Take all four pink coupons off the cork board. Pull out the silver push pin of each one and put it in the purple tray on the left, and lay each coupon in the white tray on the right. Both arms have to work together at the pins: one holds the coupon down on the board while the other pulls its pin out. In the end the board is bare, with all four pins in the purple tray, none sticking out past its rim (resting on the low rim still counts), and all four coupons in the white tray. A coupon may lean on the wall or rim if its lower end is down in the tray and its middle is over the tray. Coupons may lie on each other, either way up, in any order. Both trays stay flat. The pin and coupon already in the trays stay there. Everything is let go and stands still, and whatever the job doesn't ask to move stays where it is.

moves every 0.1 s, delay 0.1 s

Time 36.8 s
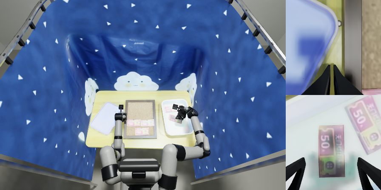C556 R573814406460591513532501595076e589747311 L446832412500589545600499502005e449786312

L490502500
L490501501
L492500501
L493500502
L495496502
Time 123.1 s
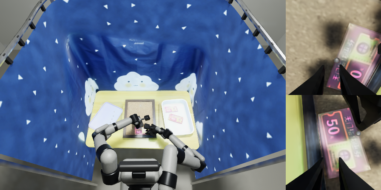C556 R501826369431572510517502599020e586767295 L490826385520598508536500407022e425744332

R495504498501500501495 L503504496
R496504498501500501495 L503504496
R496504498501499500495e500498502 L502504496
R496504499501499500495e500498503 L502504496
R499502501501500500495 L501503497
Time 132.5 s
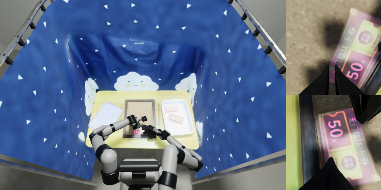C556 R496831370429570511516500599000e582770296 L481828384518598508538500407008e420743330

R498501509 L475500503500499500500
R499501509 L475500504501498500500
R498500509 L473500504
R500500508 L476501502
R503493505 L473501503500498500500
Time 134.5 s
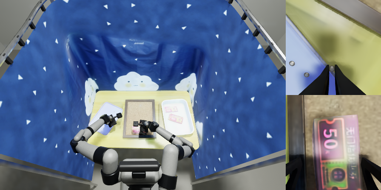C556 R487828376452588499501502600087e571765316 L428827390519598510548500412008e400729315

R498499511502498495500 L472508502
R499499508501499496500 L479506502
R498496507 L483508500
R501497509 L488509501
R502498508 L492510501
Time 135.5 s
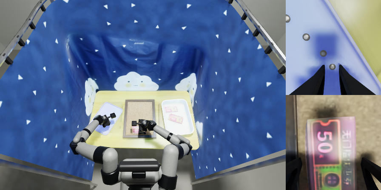C556 R486831378458591497498502600087e567764320 L415832391518598511549501413021e399732314

R499495504 L499502499
R499496503 L499502499
R500497503 L500502499
R500498502 L500496499
R499498501 L500490500
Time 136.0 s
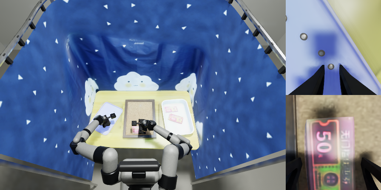C556 R486830378458591498498502600087e568764320 L415832391518598510549500413022e399732314

R500498501 L500492500
L499492501
L500493499
L500492499
L500493499
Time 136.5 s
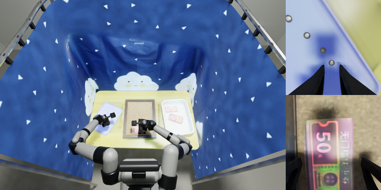C556 R486830379458591498498501600087e568764320 L415828391518598510548501412022e399730313

L500494499
L500497498
L501497499
L501496499
L500494499
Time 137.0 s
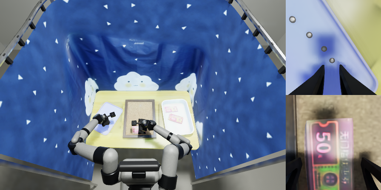C556 R486830379458591498498501600087e568764320 L415826391518598510548501412022e398729313

L500496499
L500498499
L501500498
L501500498
hold
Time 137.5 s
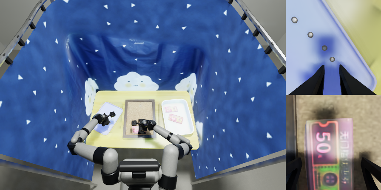C556 R486830379458591498498501600087e568764320 L415825391518598510548501412022e398728312

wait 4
R500503499
R499505498500498500500
R500506498
R501507498
R501509498
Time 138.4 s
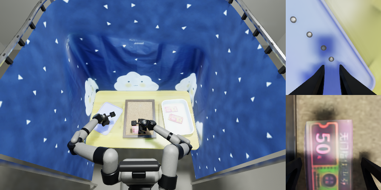C556 R486830379457590498497500600087e567764320 L415825391518598510548500412022e398728312

R501509498
R501507498
R500506498
R500505498
R500504498
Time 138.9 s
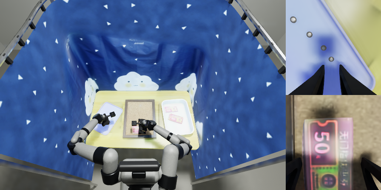C556 R486831379458591498497501600087e567764320 L415825391518598510548500412022e398728312

R500504498
R500504498
R501503499
hold
hold
hold
R500502500
R500502500
hold
R500502499
R500502499
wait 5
R500501499500499500500
R501501498
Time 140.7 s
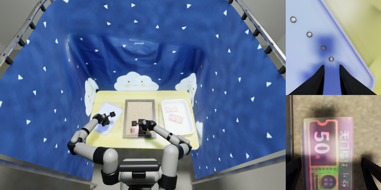C556 R486832379458591498496500600087e567764320 L415825391518598510548500412022e398728312

R501501497500500500495
R500501497500500500495
R500501498500500500495
R500500498500500500495
R500500498500500500495
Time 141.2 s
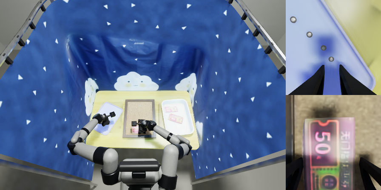C556 R485832379457590498496500600080e567765320 L415825391518598510548500412022e398728312

R501500499500500500495
R501500499500500500495
R501500499500500500495
R501501499500500500495
R501500500500500500495
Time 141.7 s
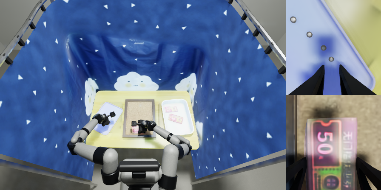C556 R485832379457590498496500600070e567765320 L415825391518598510548500412022e398728312

R501500500500500500495
R501501500500500500495
R501500500500500500495
R501500500500500499495
R501500501500500499495
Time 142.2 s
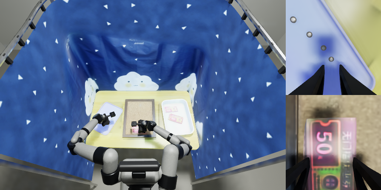C556 R485832378457590498496500600062e567765320 L415825391518598510548500412022e398728312

R501500501500500500495
R501500500500500500495
R501500501500500500507
hold
hold
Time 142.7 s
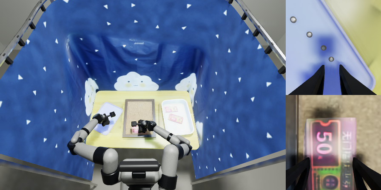C556 R485832378457590498495500600062e568765320 L415825391518598510548500412022e398727312

hold
R502495500 L500498499
R502489500 L500495498
R506485502 L499489496
R506481503 L499485496
R514475505500502500500 L497481495
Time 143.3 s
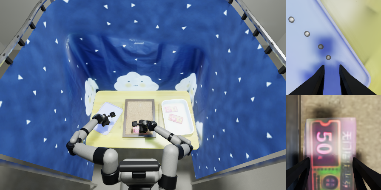C556 R487830378458591498495500600062e570763319 L416822389518598510548500412022e397725311

R522469509500504500500 L498479494
R528471511500504500500 L498483495
R529476510500504500500 L498488497
R529480507499504500500 L498491496
R517486503 L499495497
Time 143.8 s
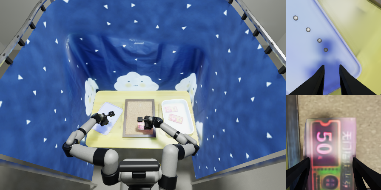C556 R500819383458591501502500600062e577756318 L415814387518598510548500412022e395720308

R518490506500502501500 L499496499
R524493507499502502500 L500497499
R532493510500504501500 L500496499
R520497503 L499497500
R518500502498502501500
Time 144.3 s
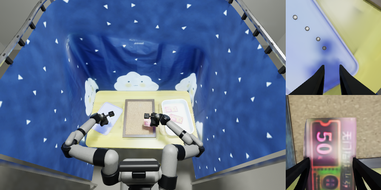C556 R514815388459591505508498600062e583752315 L415813386518598510548500412022e395718307

R524498507499502501500
R534498510500504500500
R522499506499503500500
R518500504499502501500
R523498507499503502500
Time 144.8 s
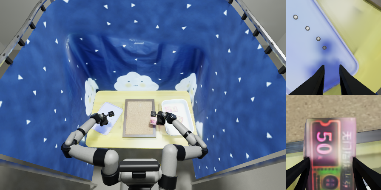C556 R527815392459591507513499599062e587749312 L415812386518598510548500412022e395718306

R533499509499504501500
R523498506
R518498504499502501500
R523498507499503502500e503503496
R532499510499505501500e503502496
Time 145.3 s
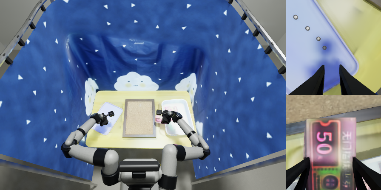C556 R540815396459591508519500598062e589747310 L415812386518598510548500412022e395718306

R520500505
R518500504500502501500
R524498508500502502500
R533499510499504501500
R519497507
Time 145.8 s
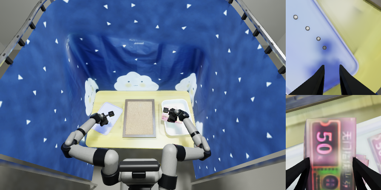C556 R555816401460591511525500597062e590748309 L415812386518598510548500412022e395718306

R516498507500502501500
R523498510501503502500
R533499513500505501500
R518498508
R506509507
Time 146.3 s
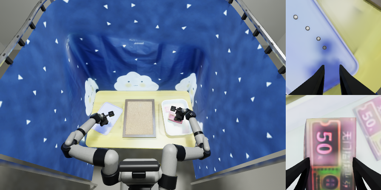C556 R570818404461591512533502594062e589748310 L415812386518598510548500412022e395718306

R505521508502499501500
R506519505
R499515502
R495512504
R495512504
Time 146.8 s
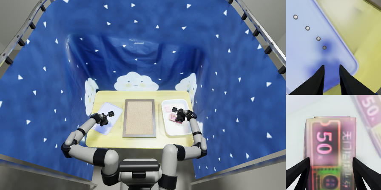C556 R573826405460591512533501595062e586752312 L415812386518598510548500412022e395718306

R496510504
R496505503500500501523
R496500503500500501523
R497497503501500501513
R498497503
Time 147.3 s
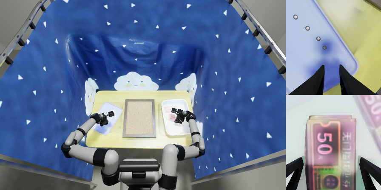C556 R573830406460591513533501594083e584754314 L415812386518598510548500412022e395718306

R497496503
R496497502
R498489502
R499481501
R500476501
R501478499
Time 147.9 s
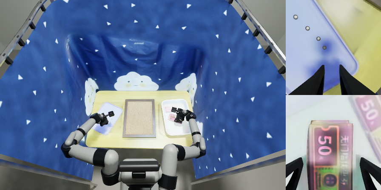C556 R572826406460590514532500595083e585753313 L415812386518598510548500412022e395718306

R500479500
R499482501
R500486500
R499490500
R499491500
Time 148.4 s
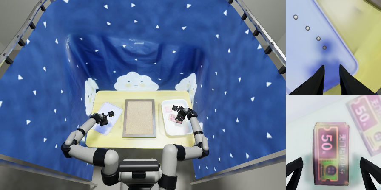C556 R573818406460591514533500595083e588749311 L415812386518598510548500412022e395718306

R498491500
R498492500
R499492501
R499492500
R499492500
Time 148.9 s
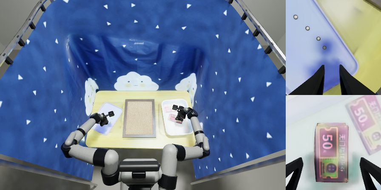C556 R573816406460591513533500595083e589748311 L415812386518598510548500412022e395718306

R499492501
R499494501
R498496501
R498497500
R499497500
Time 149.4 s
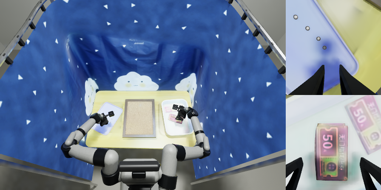C556 R573814406460591513533500595083e589747311 L415812386518598510548500412022e395718306

R498497501
R499498501
R499498501
hold
hold
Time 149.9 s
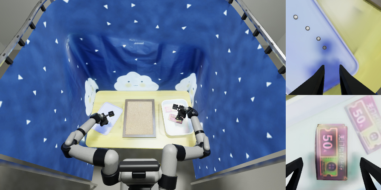C556 R573814406460591513533501594083e589746311 L415812386518598510548500412022e395718306

hold
hold
hold
hold
hold
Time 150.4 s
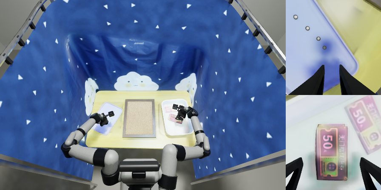C556 R573814406460591513533501594083e589746311 L415812386518598510548500412022e395718306

hold
hold
hold
hold
hold
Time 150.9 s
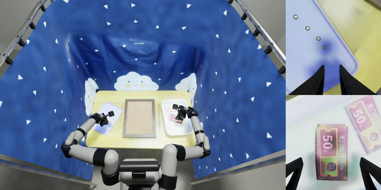C556 R573814406460591513533501594083e589746311 L415812386518598510548500412022e395718306

done
